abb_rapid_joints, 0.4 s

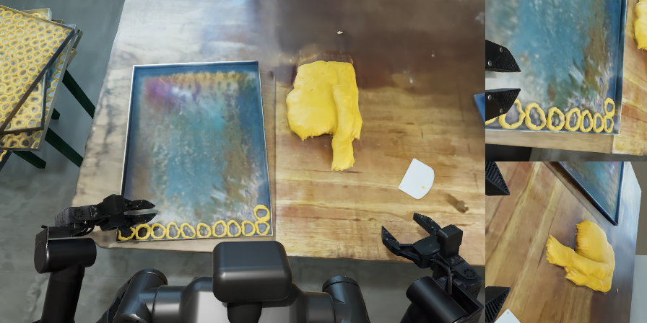R joints 25 -23 -73 -150 -5 71 89, 268 -439 192, 74 33 -58, 40 -92 -1, 103. L joints 39 42 54 -145 14 35 -85, 271 304 123, 29 -61 -74, -94 -32 -10, 21. Camera 37 13 1165, 37 1 -93, 5 -100 1
T_ROB_R: MoveAbsJ [25.4,-23.1,-73.1,-150.5,-5.4,70.8,89.4], vmax, fine, tool0;
T_ROB_R: g_MoveTo 103.0;
T_ROB_L: MoveAbsJ [38.9,41.6,54.2,-144.8,14.3,34.8,-85.4], vmax, fine, tool0;
T_ROB_L: g_MoveTo 21.0;

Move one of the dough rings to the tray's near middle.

T_ROB_L: MoveAbsJ [31.6,65.7,31.8,-140.4,15.7,26.2,-79.8], vmax, fine, tool0;
T_ROB_L: g_MoveTo 20.2;
